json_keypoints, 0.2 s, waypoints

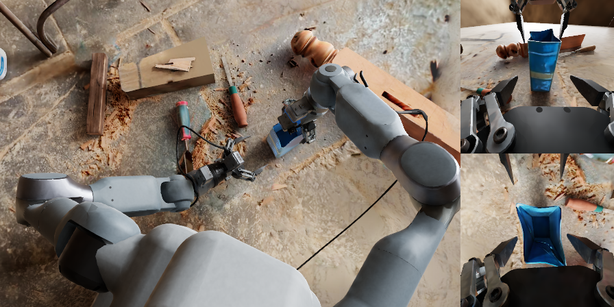R 474 -4 177, -17 11 -98, 58 82 -1, 99. L 379 58 150, 78 -52 -34, -55 -83 0, 101. Camera 110 29 1431, 17 8 -98, 42 -91 0
{"right": {"points": [494.5, -17.4, 294.6, 440.1, -53.0, 177.5, 508.8, 44.5, 176.7]}, "left": {"points": [285.2, 120.5, 190.6, 345.9, 7.9, 149.5, 412.6, 108.8, 149.6]}}

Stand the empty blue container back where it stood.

{"right": {"points": [493.6, -16.1, 285.8, 439.4, -52.8, 168.7, 507.3, 46.2, 167.8]}, "left": {"points": [285.0, 119.5, 191.5, 346.7, 7.6, 149.9, 412.3, 109.5, 149.4]}}
